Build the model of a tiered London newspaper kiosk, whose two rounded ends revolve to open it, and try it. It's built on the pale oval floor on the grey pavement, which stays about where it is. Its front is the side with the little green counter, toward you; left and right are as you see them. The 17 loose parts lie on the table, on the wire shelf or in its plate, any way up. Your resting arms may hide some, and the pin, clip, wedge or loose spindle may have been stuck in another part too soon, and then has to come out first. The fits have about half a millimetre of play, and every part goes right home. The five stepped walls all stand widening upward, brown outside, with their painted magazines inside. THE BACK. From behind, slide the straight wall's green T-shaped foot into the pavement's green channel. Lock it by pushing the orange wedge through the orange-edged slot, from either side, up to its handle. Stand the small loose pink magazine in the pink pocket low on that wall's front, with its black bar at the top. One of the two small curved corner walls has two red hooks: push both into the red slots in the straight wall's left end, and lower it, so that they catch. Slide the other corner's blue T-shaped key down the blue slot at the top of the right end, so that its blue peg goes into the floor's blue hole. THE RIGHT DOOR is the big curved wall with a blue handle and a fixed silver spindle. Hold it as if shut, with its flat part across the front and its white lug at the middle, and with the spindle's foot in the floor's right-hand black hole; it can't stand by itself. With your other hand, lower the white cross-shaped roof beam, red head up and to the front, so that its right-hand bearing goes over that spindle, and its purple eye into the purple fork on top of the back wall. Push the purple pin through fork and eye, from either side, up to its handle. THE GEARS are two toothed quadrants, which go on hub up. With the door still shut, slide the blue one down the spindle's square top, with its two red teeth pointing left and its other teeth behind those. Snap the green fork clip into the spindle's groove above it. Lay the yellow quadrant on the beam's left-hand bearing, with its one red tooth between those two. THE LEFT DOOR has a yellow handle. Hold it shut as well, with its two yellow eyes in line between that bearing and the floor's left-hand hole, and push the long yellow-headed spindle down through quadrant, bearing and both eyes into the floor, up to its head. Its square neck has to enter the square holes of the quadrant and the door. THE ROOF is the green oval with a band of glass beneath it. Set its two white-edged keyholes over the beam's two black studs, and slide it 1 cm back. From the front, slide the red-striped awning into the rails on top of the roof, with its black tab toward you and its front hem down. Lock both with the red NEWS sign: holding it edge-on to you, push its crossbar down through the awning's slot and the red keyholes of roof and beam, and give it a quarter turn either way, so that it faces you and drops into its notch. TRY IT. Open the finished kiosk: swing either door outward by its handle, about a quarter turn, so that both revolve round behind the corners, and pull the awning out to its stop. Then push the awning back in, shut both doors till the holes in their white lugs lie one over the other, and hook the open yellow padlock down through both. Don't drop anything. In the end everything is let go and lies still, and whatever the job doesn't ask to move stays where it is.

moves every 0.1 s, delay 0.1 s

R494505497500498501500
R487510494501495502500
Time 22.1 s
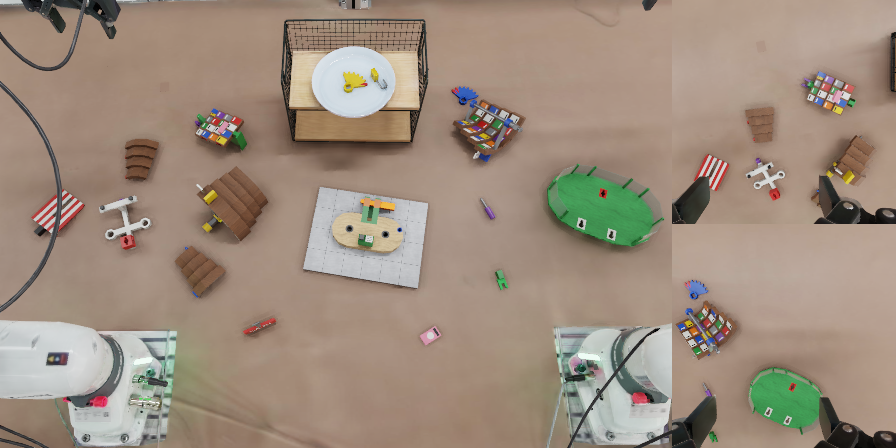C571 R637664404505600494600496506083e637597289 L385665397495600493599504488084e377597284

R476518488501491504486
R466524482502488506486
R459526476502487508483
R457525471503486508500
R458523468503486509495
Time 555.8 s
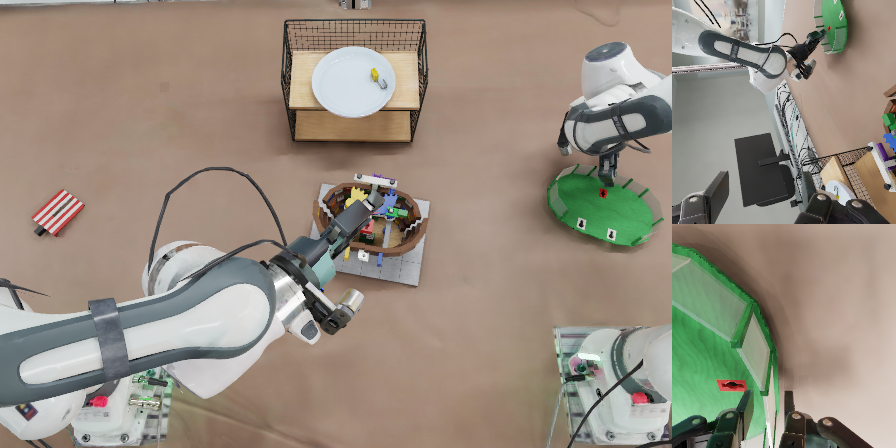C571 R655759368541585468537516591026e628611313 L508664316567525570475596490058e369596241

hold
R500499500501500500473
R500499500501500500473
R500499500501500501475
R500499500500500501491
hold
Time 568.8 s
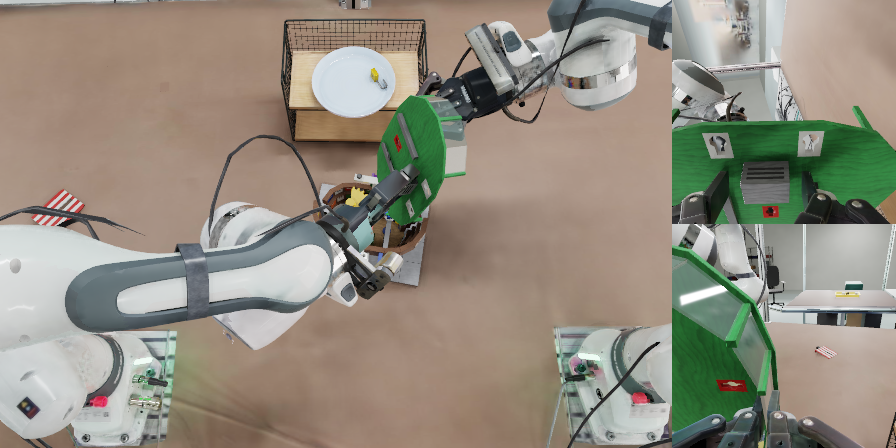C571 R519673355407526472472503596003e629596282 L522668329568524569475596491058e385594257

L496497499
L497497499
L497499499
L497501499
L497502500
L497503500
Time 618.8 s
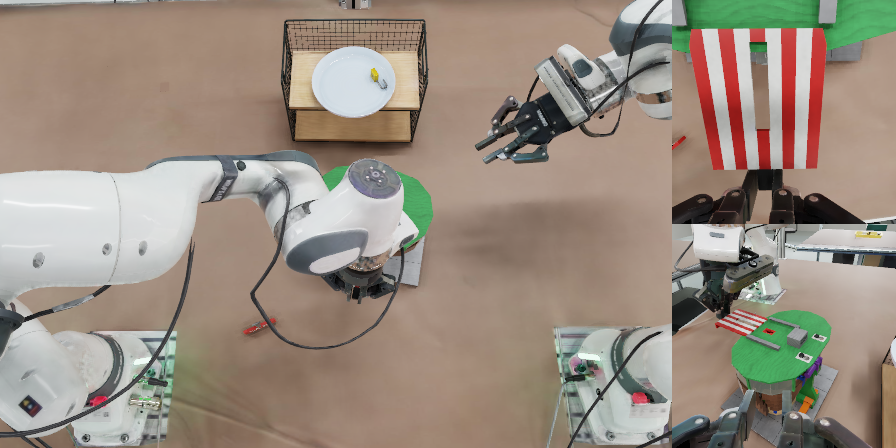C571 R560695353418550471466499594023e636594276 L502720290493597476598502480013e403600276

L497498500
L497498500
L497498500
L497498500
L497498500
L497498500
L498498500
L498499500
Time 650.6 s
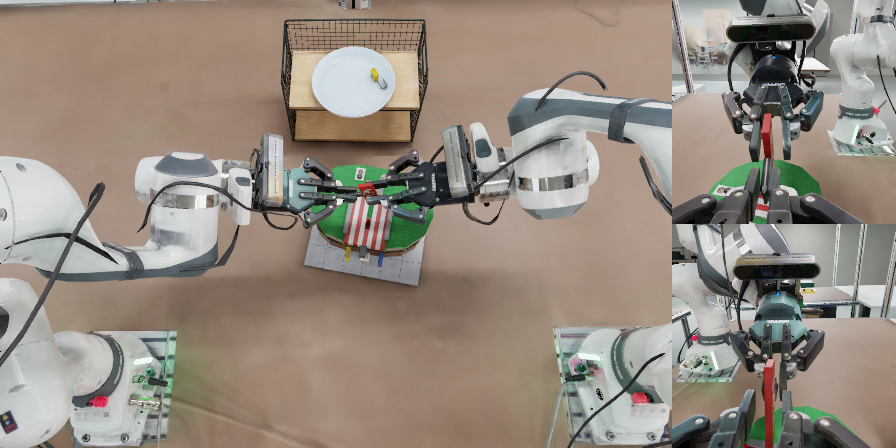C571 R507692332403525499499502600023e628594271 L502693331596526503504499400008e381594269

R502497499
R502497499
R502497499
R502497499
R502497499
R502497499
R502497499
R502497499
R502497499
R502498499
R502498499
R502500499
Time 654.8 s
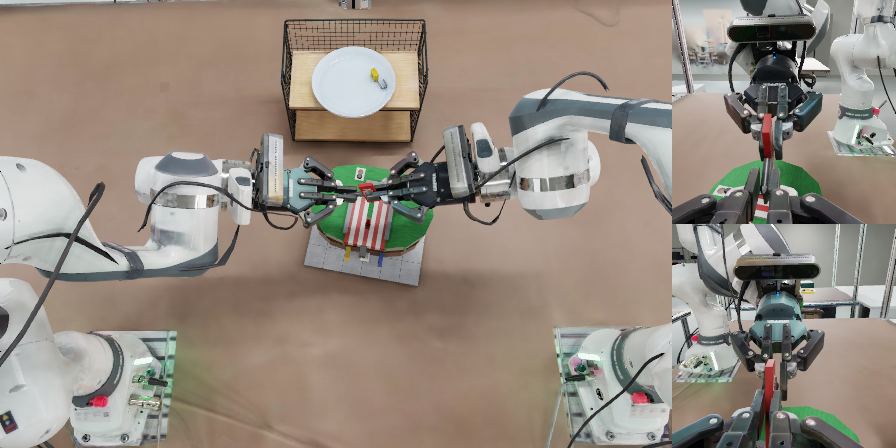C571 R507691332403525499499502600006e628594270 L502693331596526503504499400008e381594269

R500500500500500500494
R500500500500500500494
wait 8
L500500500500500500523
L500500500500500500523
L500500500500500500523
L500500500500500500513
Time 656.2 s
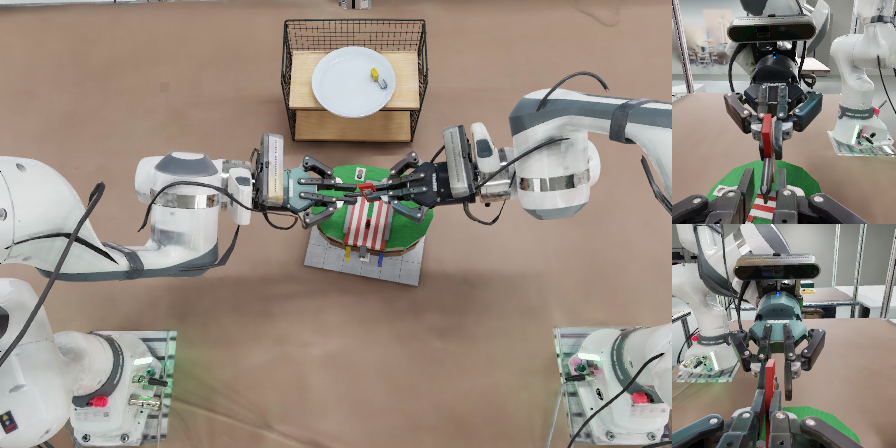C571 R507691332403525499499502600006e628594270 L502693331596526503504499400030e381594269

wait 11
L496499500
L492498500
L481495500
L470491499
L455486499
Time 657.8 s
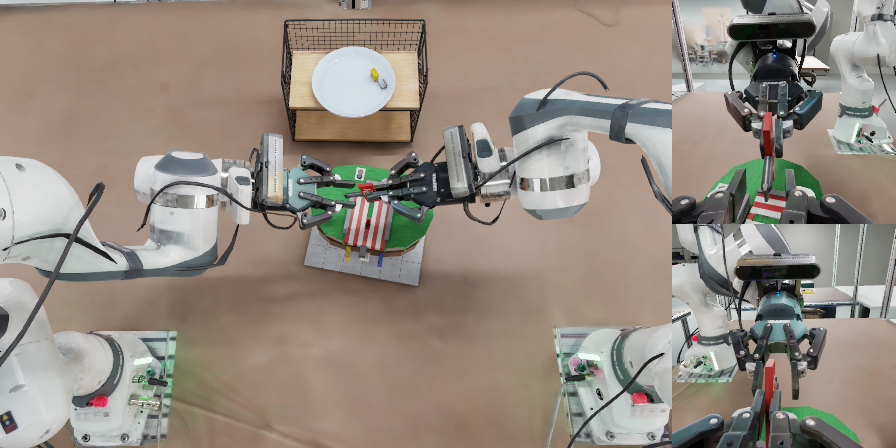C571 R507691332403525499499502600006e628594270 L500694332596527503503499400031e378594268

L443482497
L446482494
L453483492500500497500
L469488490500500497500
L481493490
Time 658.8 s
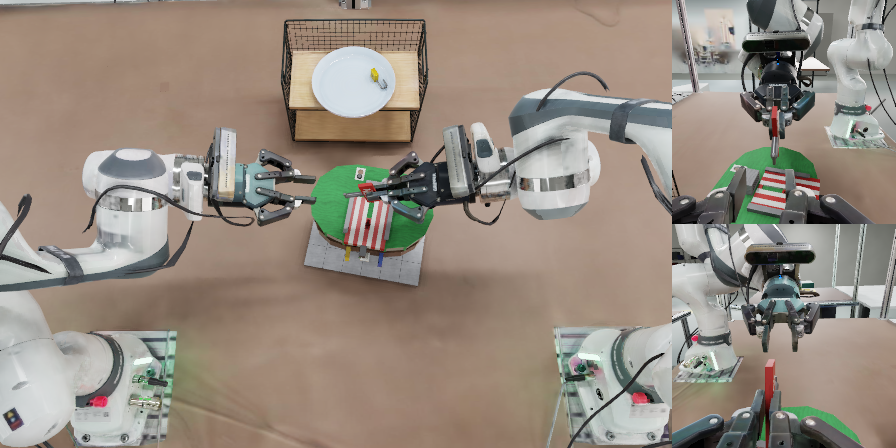C571 R507691332403525499499502600006e628594270 L484689332596527504504499400031e364594261

L495497497
L497496498
L499496498
L500498499
hold
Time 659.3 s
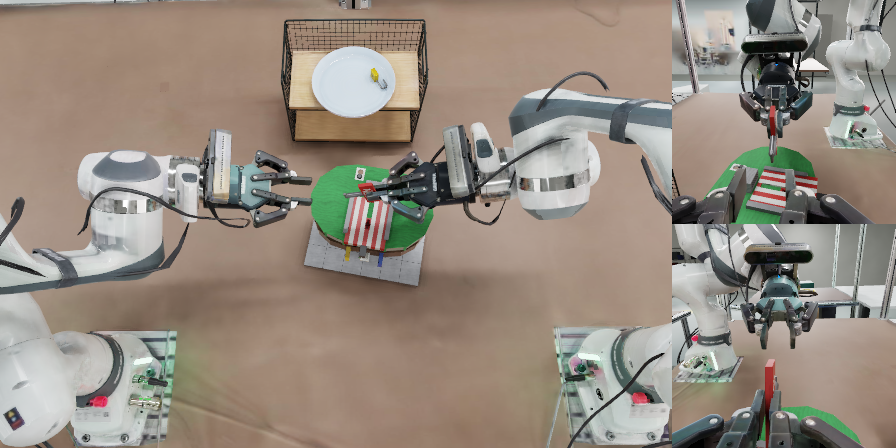C571 R507691332403525499499502600006e628594270 L483688331597526504504499400031e363594260

hold
hold
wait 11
R500500499496501497494 L498507501501502501500
R500501499492503494494 L494512502501504502500
R500501498490505490494 L488522504501507504500
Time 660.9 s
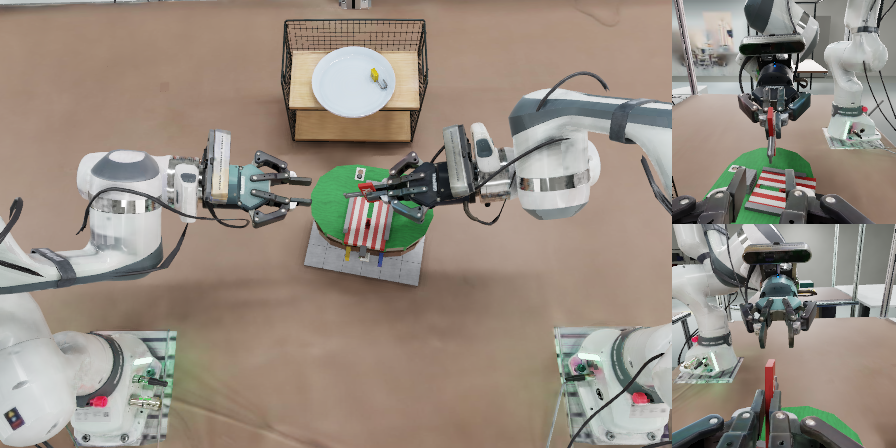C571 R507691332403525499500504600006e629594270 L482688330597526502503500400031e363594260

R499501498489505488494 L484530506501509505500
R498500496485506485494 L482535507501509506500
R496499497482508482494 L483536508501510506500
R495499498480510481494 L485536509502510506500
R494498498480511480494 L486535511503511506500
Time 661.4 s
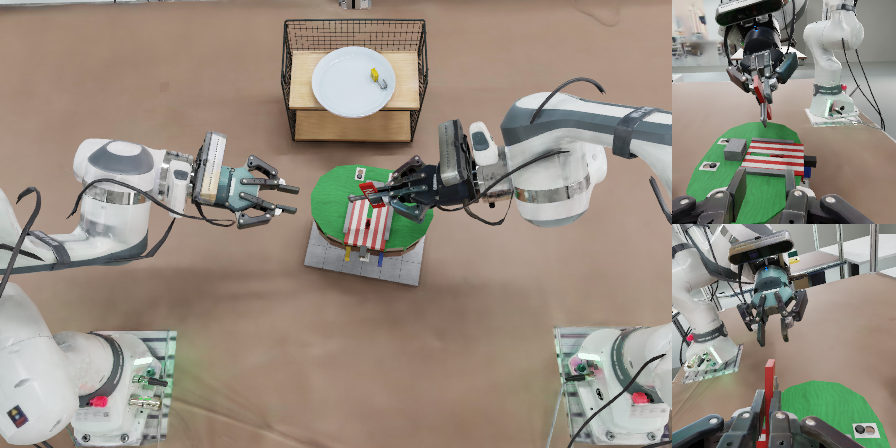C571 R509693331410544501514526595006e630594265 L474699330594532489489499401031e368594265

R493499498480512480494 L489530512503509505500
R493500499480514480494 L492525512503508503500
R493500500481516481494 L497517510504505502500
R493500500482517481494 L501510508504503501500
R493500500483518481494 L503504506504502500500
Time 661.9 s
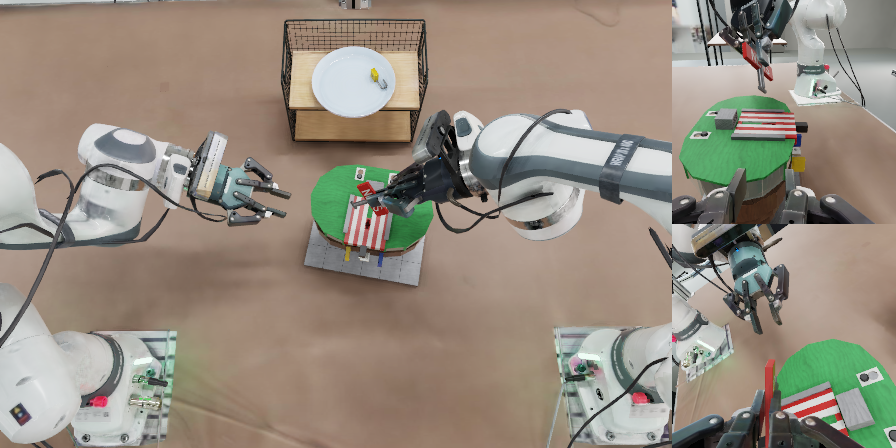C571 R509693329424565501538543582006e631594262 L470707332591537482481498402031e375594271

R493499500483519481494 L503501504503501499500
R493499501485520482494 L503500504503501499500
R494498504489517486494 L503500504503501499500
R494498505489518485494 L503500504
R494498505489519484494 L502501503
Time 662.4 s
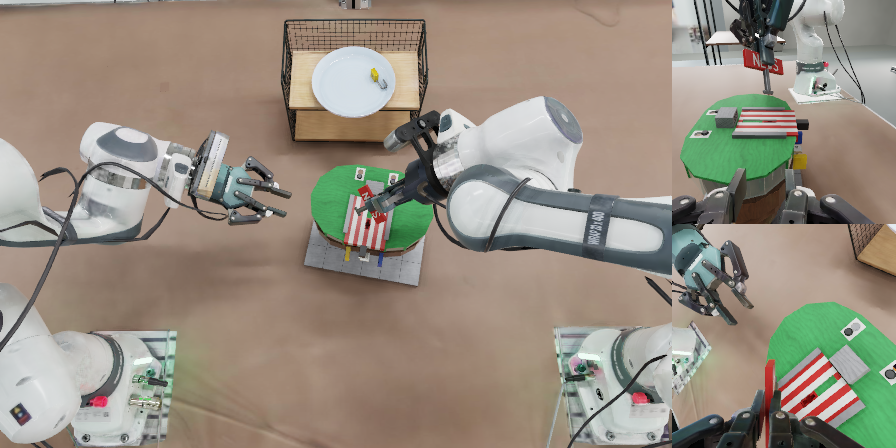C571 R509694327442582503567545559006e630594261 L470708332591537481480500402031e376594272

R494498504491516486494 L502502502
R492497503490519485494 L501502501
R492499503489524481494 L501501501
R490499502488528479494
R487498504491522484494 L501498501
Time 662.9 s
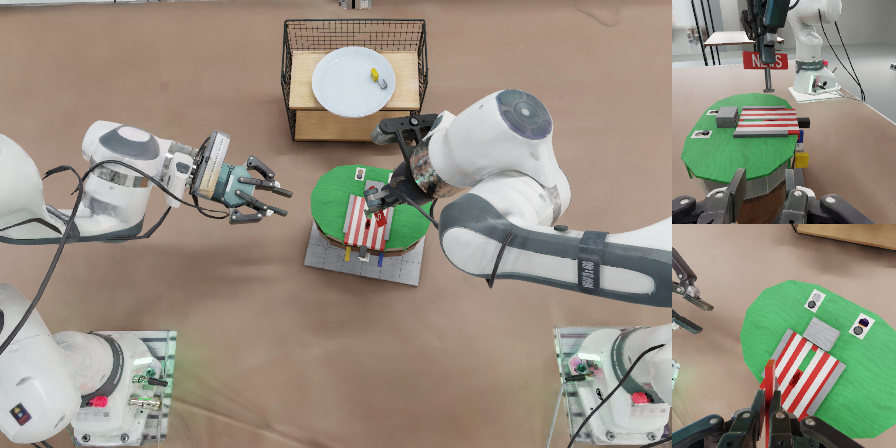C571 R511694326464593505590532530006e627594260 L470709333591537481479501402031e377594273

R484500506491525482494 L501498501
R484502507491529479494
R483512507492530479494
R479519507493527482494
R478521508494517490494
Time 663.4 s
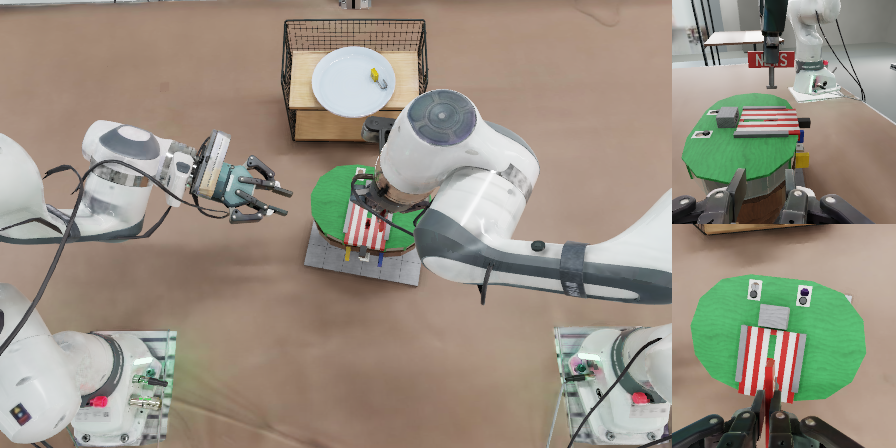C571 R513695324495600507599506491006e622595267 L470708333591537481479501402031e377594273

R479521508494508496494
R481514507496502499494
R485507506
R486501506
R486499505
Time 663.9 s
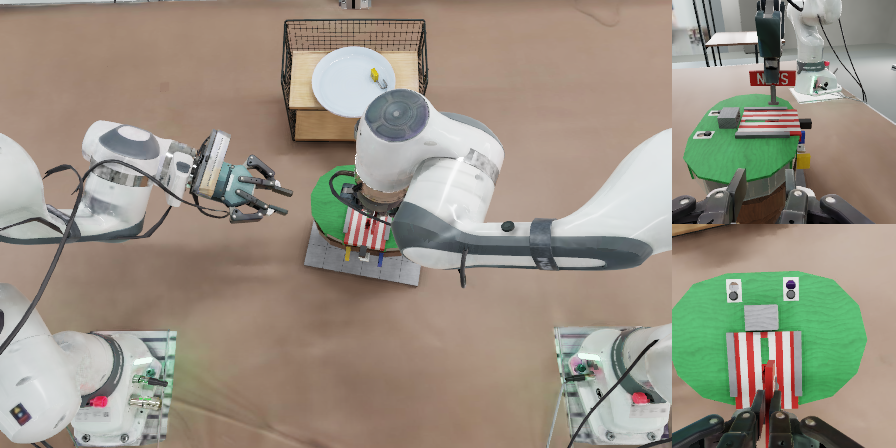C571 R511701325502600503598499478006e617597278 L470708333591537481480501402031e377594273

R487499505
R487500504
R488502503
R490504503
R494504503
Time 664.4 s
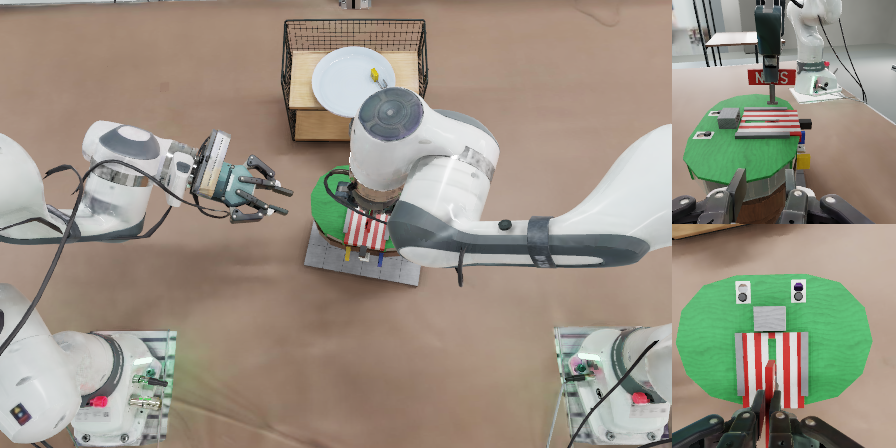C571 R508700326502600503598499480006e616598280 L470708333591537481480501402031e377594273

R497503502
hold
R502498499
R502497499
R503497499
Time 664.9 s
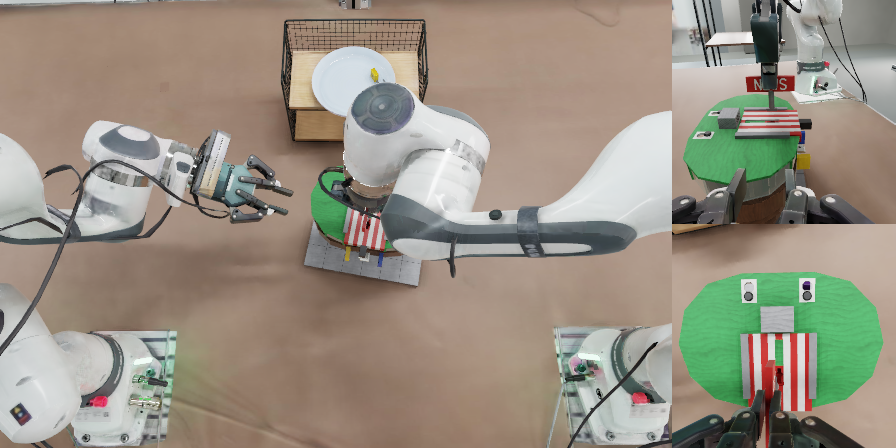C571 R507701326501600502598499480006e615599283 L470708333591537481480501402031e377594273

R503497499
R504497500
R504497500
R504497500
R504498500
R504499500
R503500500
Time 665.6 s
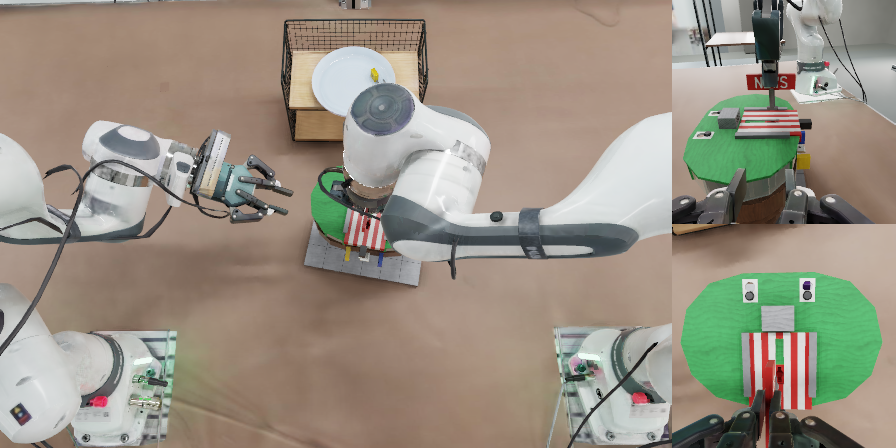C571 R507700326501600502598499480006e615599282 L470708333591537481480501402031e377594273

R503501500
R503502499
R502503499
R501502499
hold
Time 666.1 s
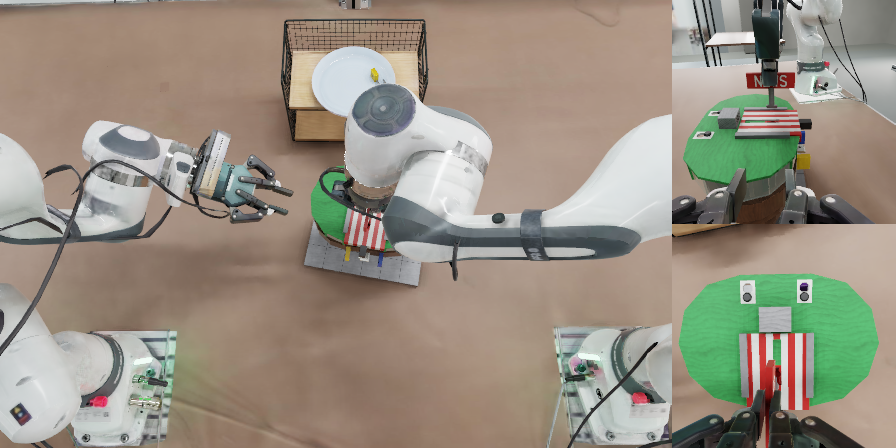C571 R508701326502600503598499480006e615598282 L470708333591537481480501402031e377594273

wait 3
R499502500
R499504500
R499508500500499501494
R499511500
R499512500501498500494
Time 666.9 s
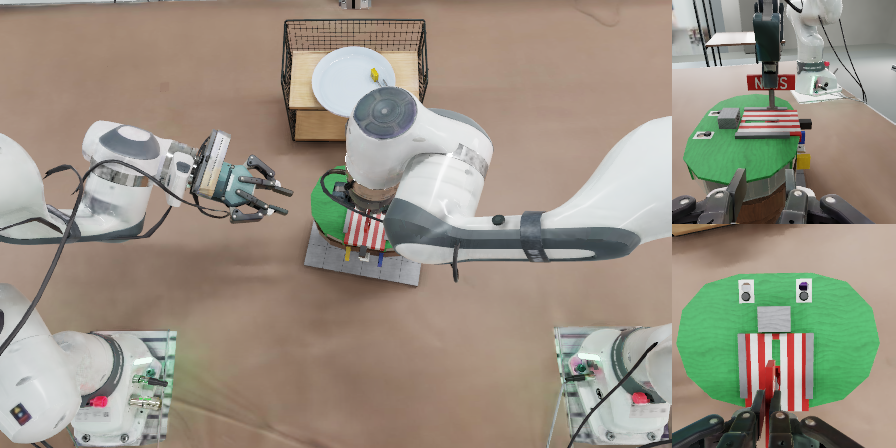C571 R508702326501600503598499480006e615598282 L470708333591537481480501402031e377594273

R499512500
R498510501
R498509502
R497507502
R496506502
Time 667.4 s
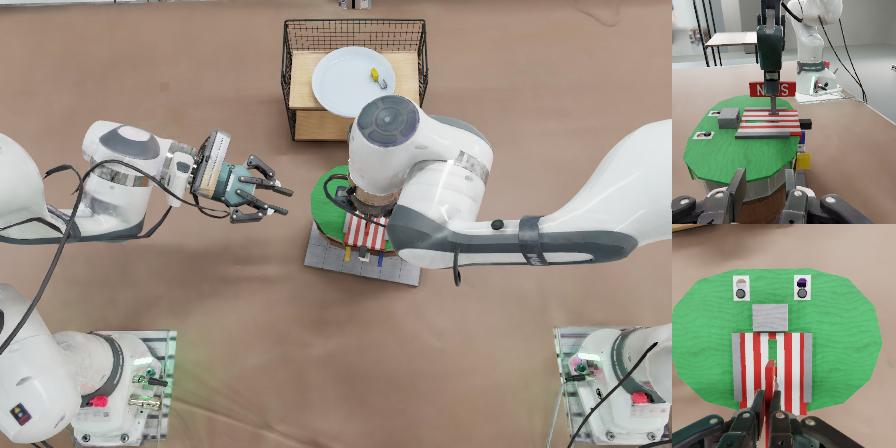C571 R509704326502600503598499481006e615598282 L470708333591537482480501402031e377594273

R496505502
R496505502
R496505502
R496504502
R495504502
R495504501
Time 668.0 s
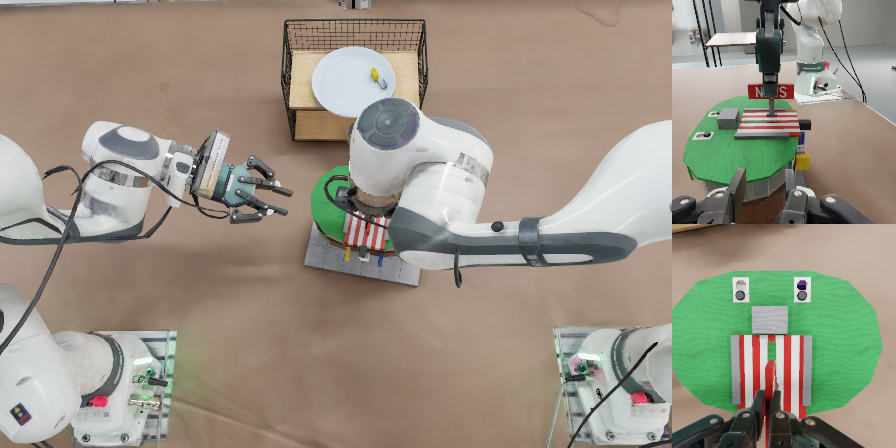C571 R509705326502600505598499482006e615598282 L470708333591537481480501402031e377594273

R495504500
R495503499
R496501500
R497499500
R497498501
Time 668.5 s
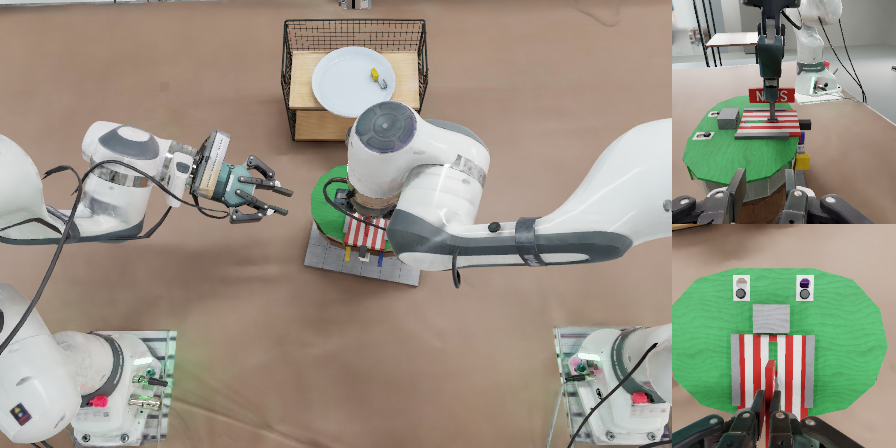C571 R509707326502600504598499482006e615599283 L470708333591537482480501402031e377594273

R498497501
R499498501
hold
hold
hold
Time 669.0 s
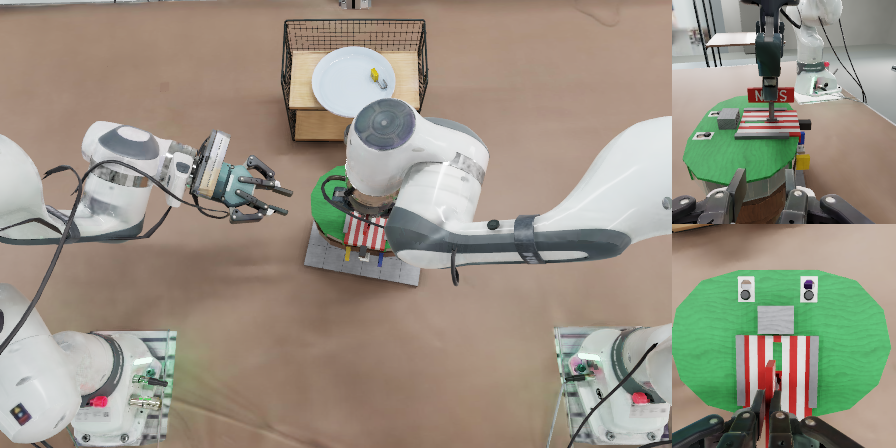C571 R508706326501600504598500482006e615599283 L470708333591537482480501402031e377594273

hold
hold
R501499499
hold
hold
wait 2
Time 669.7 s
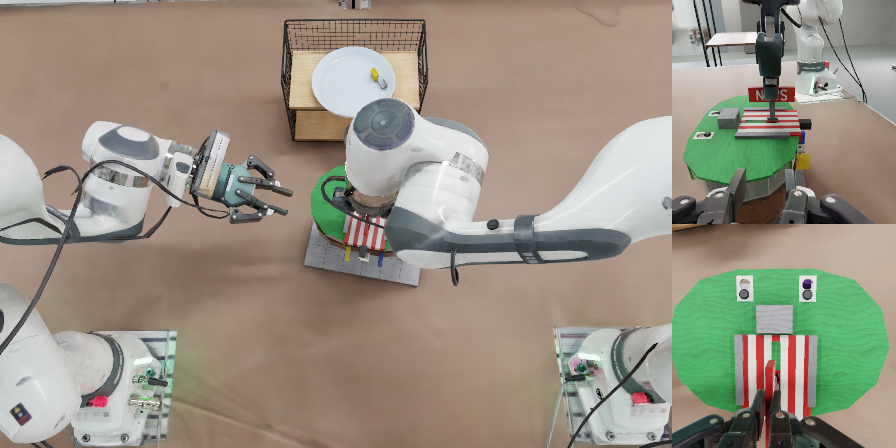C571 R508706326502600504598499482006e614599283 L470708333591537482480501402031e377594273

R501501500
hold
R501502500
R501504500
R501505500
R501506500
R501506500
R501506500
R500506500
R500505500
R500505500
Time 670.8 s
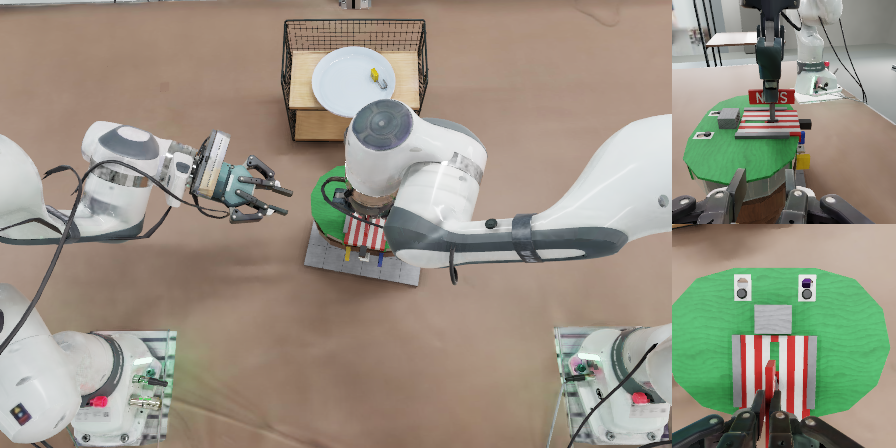C571 R508707326502600503598498482006e614599284 L470708333591537482480501402031e377594273

R500504500
R500503500
R500503500
R500503500
R500503500
R500503500
R501502500
hold
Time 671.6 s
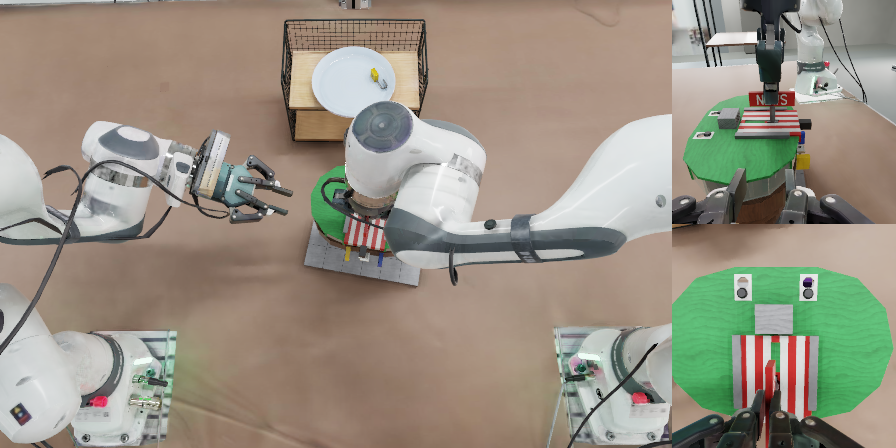C571 R508708326502600503598499482006e614599284 L470708333591537482480501402031e377594273

hold
hold
R501502500
R501505500
R501507500
R500509500
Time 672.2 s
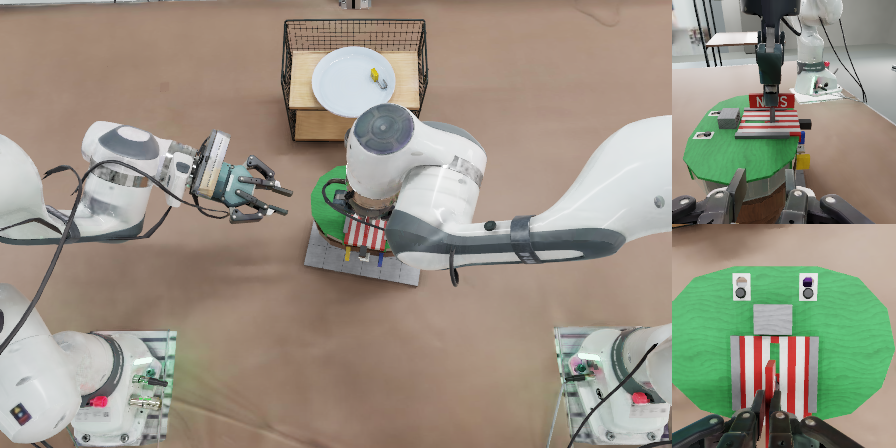C571 R508709326502600504598499482006e614599284 L470708333591537482480501402031e377594273

R500510500
R500511500
R500512500
R500512500
R501509500
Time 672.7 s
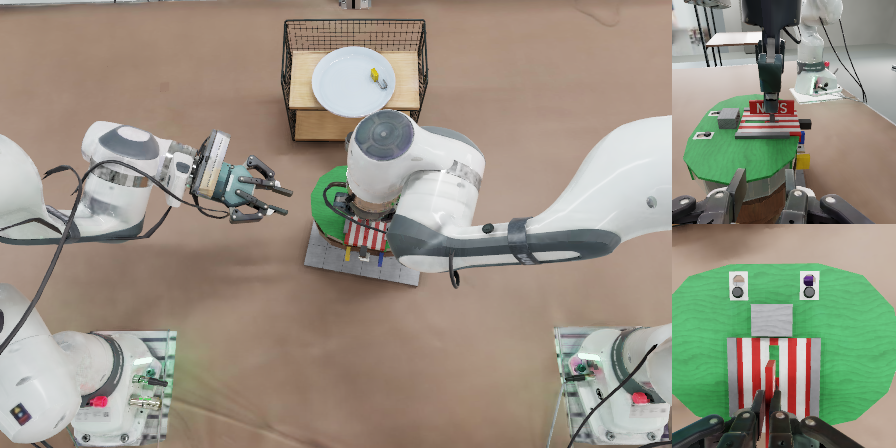C571 R508712326501600505598500482006e614600285 L470708333591537482480501402031e377594273

R501509500
R500500500500500500494
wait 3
R500500500500493500494
R500499500499486501494
R500499500499479501494
R501500500499475501494
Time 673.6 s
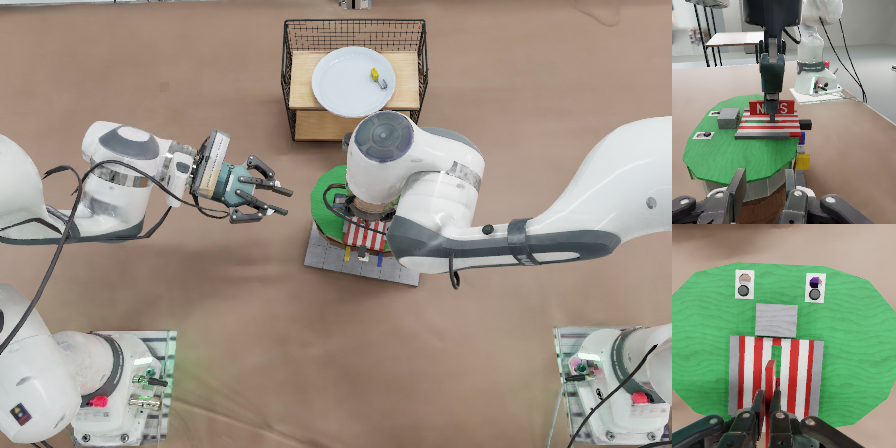C571 R508712326501600505600500491006e613600285 L470708333591537482480501402031e377594273

R502500500499474501494
R502500500498474501494
R503500499498474501494
R503500499498474501494
R503500499497474501494
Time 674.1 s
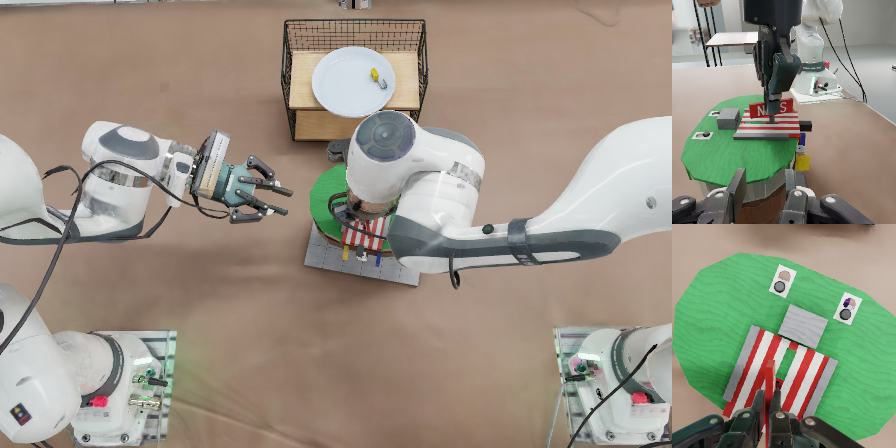C571 R507712327500600506598499521006e614600285 L470708333591537482480501402031e377594273

R503500499497474501494
R503500499497474501494
R503500499497474501494
R502500499497474501494
R502500499497474501494
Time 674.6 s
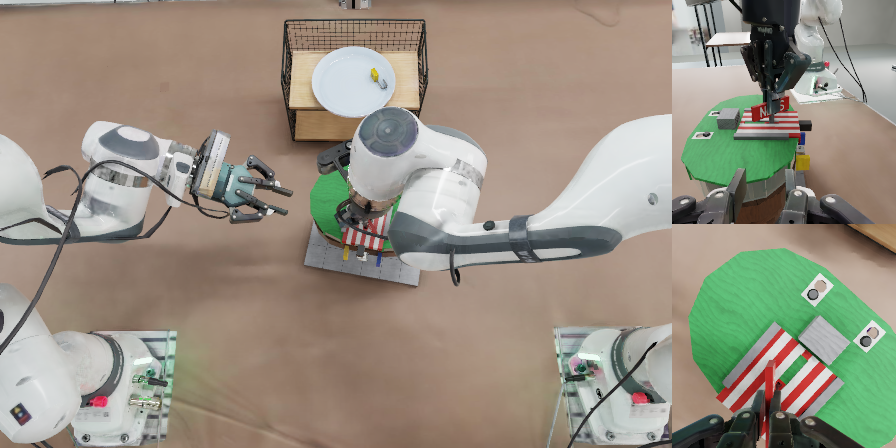C571 R508712327499600506584498554006e614600285 L470708333591537482480501402031e377594273

R502500499497474501494
R501500499497474501494
R501500499497474501494
R501500499497474501494
R501500499496474501494
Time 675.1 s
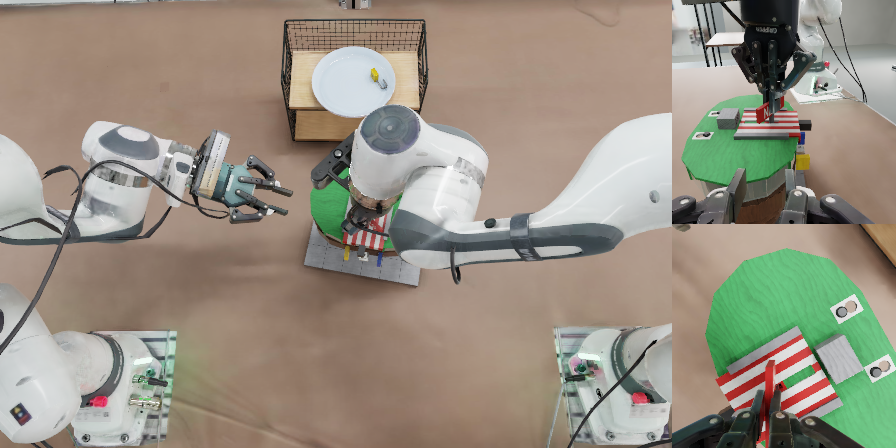C571 R508712327497600505563497578006e614600286 L470708333591537482480501402031e377594273

R501500499496474501494
R501500499496474501494
R501499499496474500494
R500499499496474500494
R500499499496474500494
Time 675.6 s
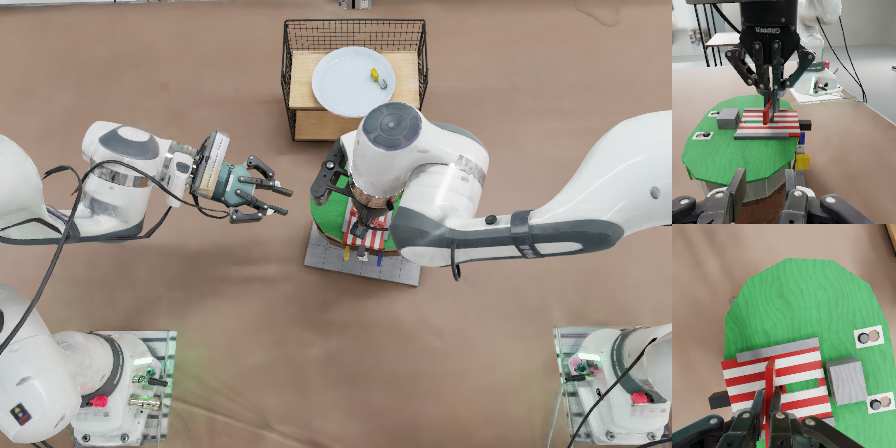C571 R508712327496600505534497594006e615600286 L470708333591537482480501402031e377594273

R500498499496481500494
R500497499496489500494
R500497499496494500494
R500497499496496500494
R500497499496497500494
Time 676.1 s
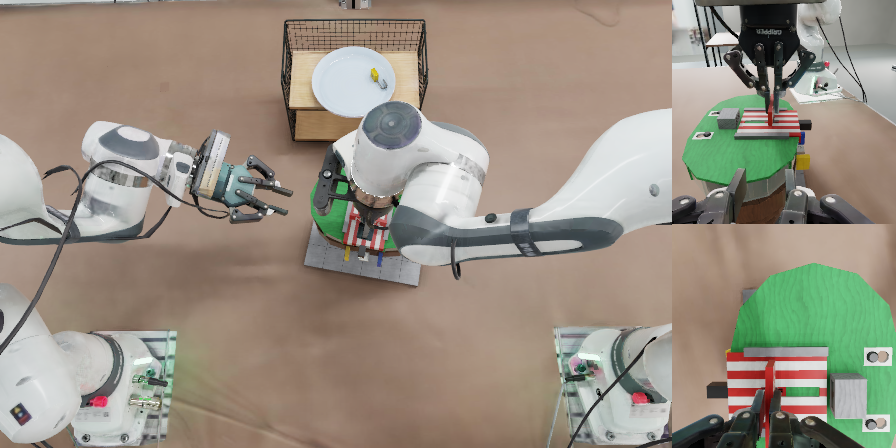C571 R508712327496600504521497598006e615600287 L470708333591537482480501402031e377594273

R500497499496498500494
R499497499496499500494
R498497500496499500494
R498498500
R498499499
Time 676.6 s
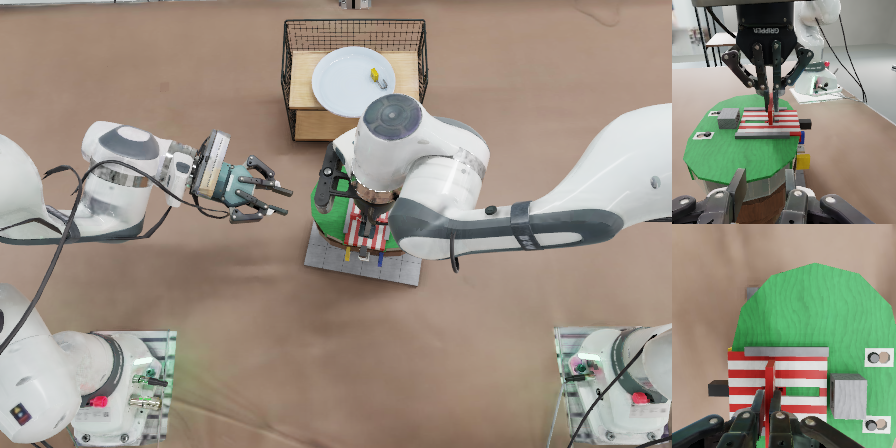C571 R508712327496600501519500598006e615600288 L470708333591537482480501402031e377594273

R498499499
R499499499
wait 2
R499501499
R499502499
R499503499
R499504499
R499504499
R499504499
R499503499501500500522
R499503499501500500522
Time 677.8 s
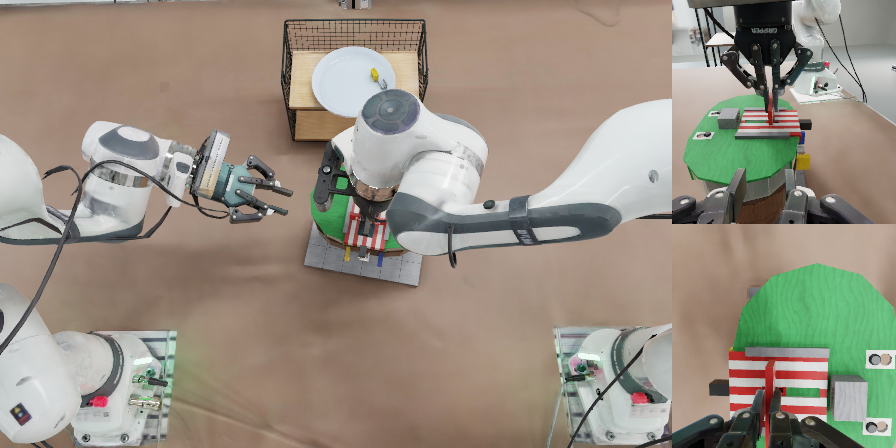C571 R508712327496600499519501598006e615601289 L470708333591537482480501402031e377594273

R499503499501500500522
R499503500501500500510
R500502501
R501502502
R501501502
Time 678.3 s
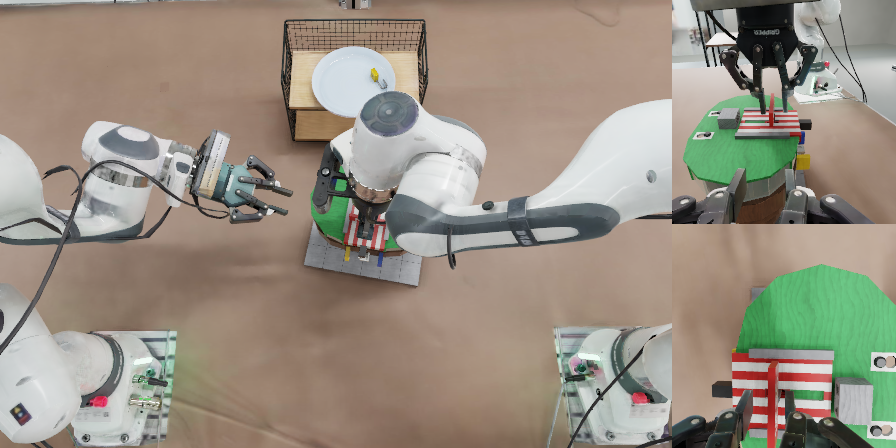C571 R507712326496600499518502598028e615601290 L470708333591537482480501402031e377594273

R502501502
R502501502
R502501502
R502501501
hold
hold
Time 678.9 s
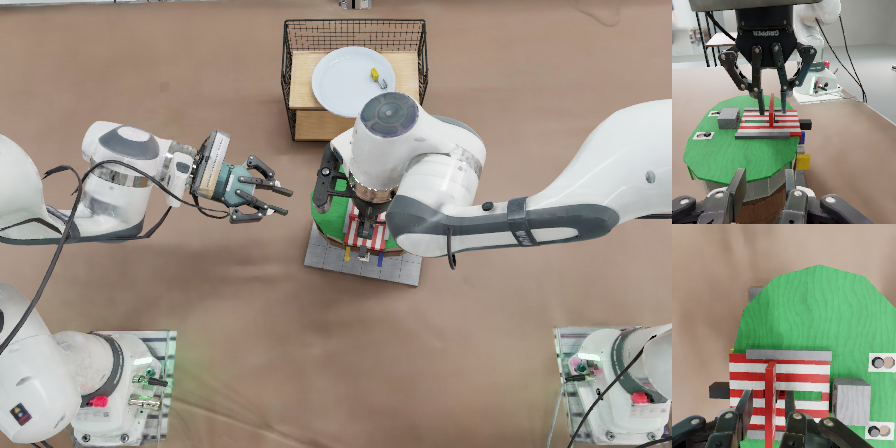C571 R508713327496600500518501598028e614601290 L470708333591537482480501402031e377594273

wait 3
R501496501
R501493501
R501486501
R502480501
R502464500
R504451499
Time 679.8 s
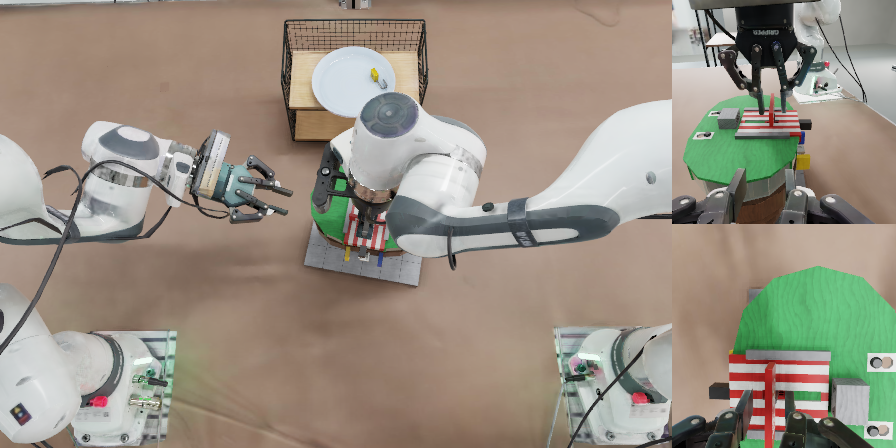C571 R507711327496600501519500598028e615600287 L470708333591537482480501402031e377594273

R523446495502508500500
R542445492505514500500
R568457487511525499500
R590470483516534498500
R593478474521544499500
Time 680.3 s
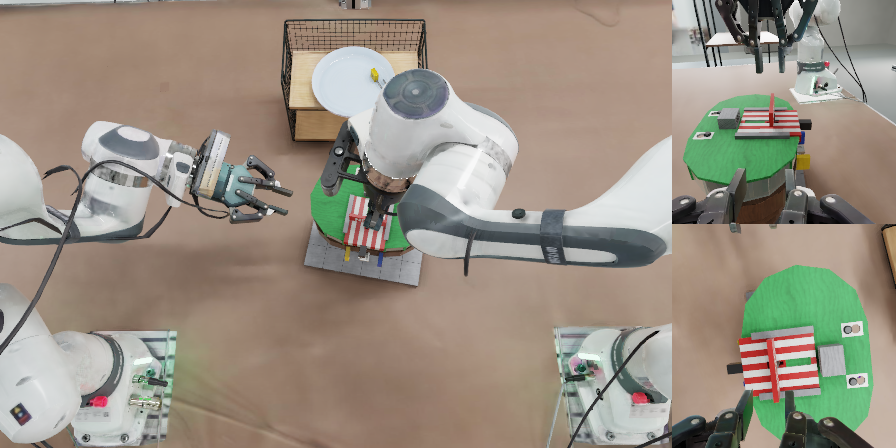C571 R514696326495600504535498594028e620597271 L470708333591537482480501402031e377594273

R588480467524551501500
R563484462527553506500
R541489459529553509500
R510505460529552513500
R487518464529550515500
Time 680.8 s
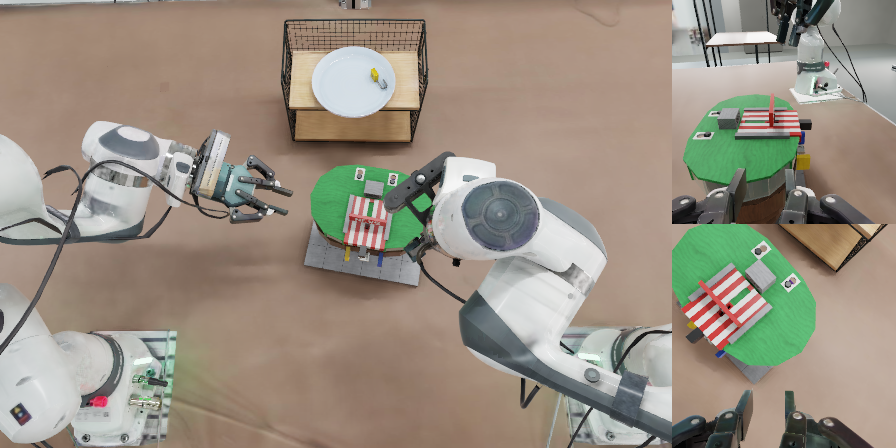C571 R536691310504593535587480544028e630605225 L470708333591537482480501402031e377594273

R469538476525543515500
R460553488521536514500
R454562498517529512500
R450565503514525510500
R456554504510520508500
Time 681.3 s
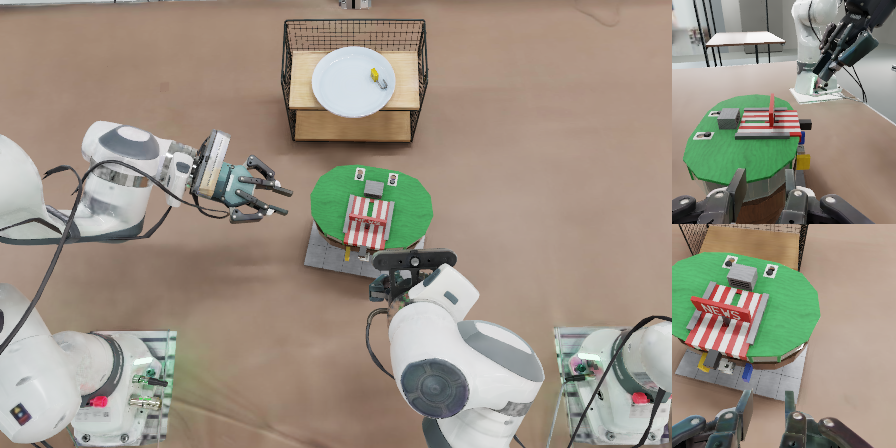C571 R521710299508582557600494496028e620622205 L470708333591537482480501402031e377594273

R462543504508515506500
R476524505506510503500
R486510503504505502500
R493503502502503501500
R497501500
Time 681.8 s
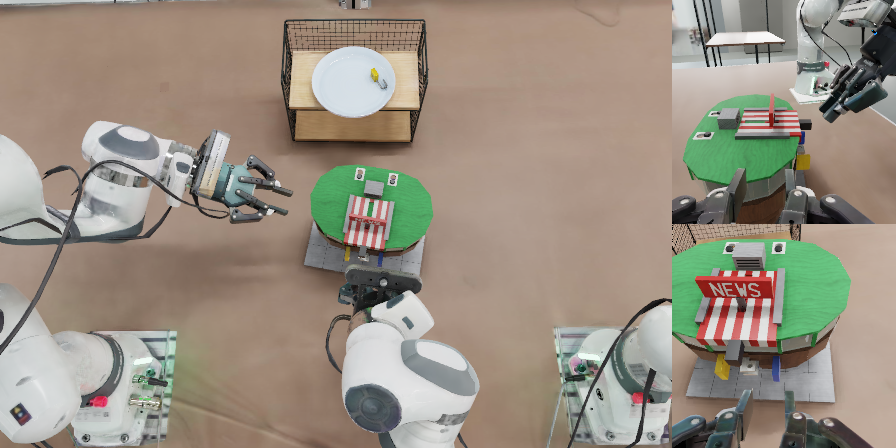C571 R513721300511578562599500483028e606632202 L470708333591537482480501402031e377594273

R498502500
R498502500
hold
R499500502
R499500503
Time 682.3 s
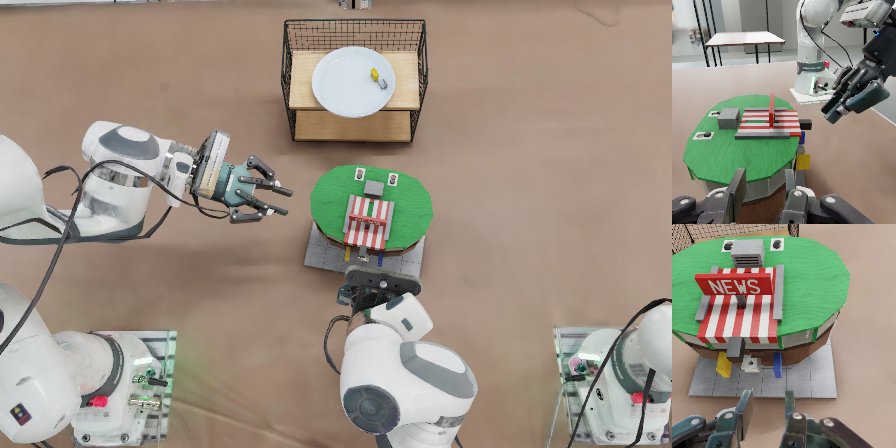C571 R512721300511578561598501481028e606634201 L470708333591537482480501402031e377594273

R499500503
hold
hold
hold
R501501498
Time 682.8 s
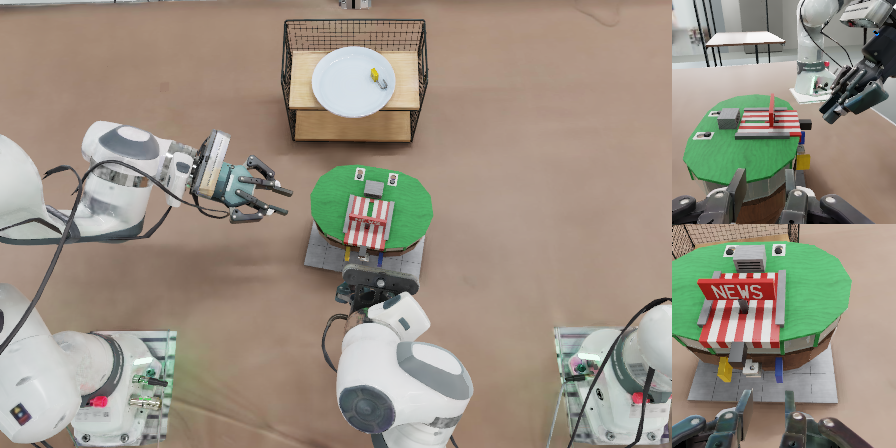C571 R512721301512577562598500482028e605636200 L470708333591537482480501402031e377594273

R501501498
R501501498
R501501498
R501501498
R501501498
R501501498
R501501498
R501501498
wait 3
R501504501
R502507503498499500500
R504512507
R505517513497498500500
R504518516498498500500
